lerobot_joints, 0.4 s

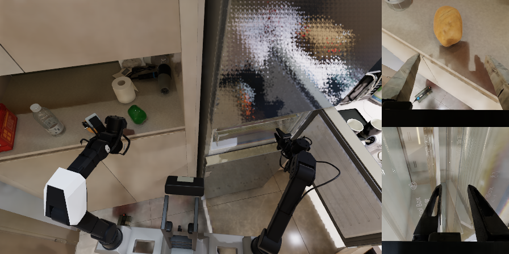R joints -24 130 -55 -66 37 82, 518 -448 143, 95 24 -21, -20 -7 -98, 34. L joints -13 84 -79 36 50 -40, 342 375 347, 59 63 -50, 73 -69 -1, 89. Camera -94 -30 1048, 57 4 -82, 6 -100 -1
{"right_j1.pos": -24.3, "right_j2.pos": 129.6, "right_j3.pos": -55.3, "right_j4.pos": -66.0, "right_j5.pos": 37.4, "right_j6.pos": 81.7, "right_grip.pos": 33, "left_j1.pos": -12.6, "left_j2.pos": 84.4, "left_j3.pos": -78.9, "left_j4.pos": 35.9, "left_j5.pos": 50.5, "left_j6.pos": -40.0, "left_grip.pos": 89}

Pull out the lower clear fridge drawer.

{"right_j1.pos": -23.5, "right_j2.pos": 130.6, "right_j3.pos": -56.6, "right_j4.pos": -66.1, "right_j5.pos": 37.0, "right_j6.pos": 82.5, "right_grip.pos": 33, "left_j1.pos": -12.6, "left_j2.pos": 84.4, "left_j3.pos": -78.9, "left_j4.pos": 35.9, "left_j5.pos": 50.5, "left_j6.pos": -40.0, "left_grip.pos": 90}
